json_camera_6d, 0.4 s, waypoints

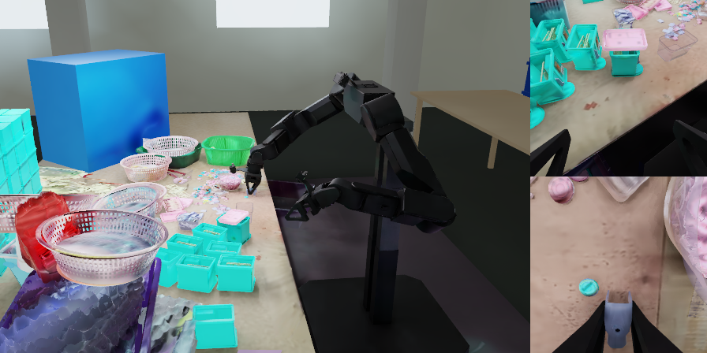R -64 62 2173, -18 93 33, -7 -35 93, 23. L 93 113 1637, -77 43 48, 37 -32 87, 99. Camera 823, 0 -94 -34
{"right": {"position": [-0.064, 0.062, 2.173], "rotation": [-0.982, -0.140, -0.129, -0.073, -0.349, 0.934], "gripper": 0.023}, "left": {"position": [0.093, 0.113, 1.637], "rotation": [-0.528, -0.844, -0.089, 0.365, -0.321, 0.874], "gripper": 0.099}}

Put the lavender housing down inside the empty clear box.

{"right": {"position": [-0.065, 0.006, 2.146], "rotation": [-0.981, -0.133, -0.138, -0.085, -0.340, 0.936], "gripper": 0.005}, "left": {"position": [0.093, 0.113, 1.637], "rotation": [-0.529, -0.844, -0.090, 0.364, -0.321, 0.874], "gripper": 0.099}}
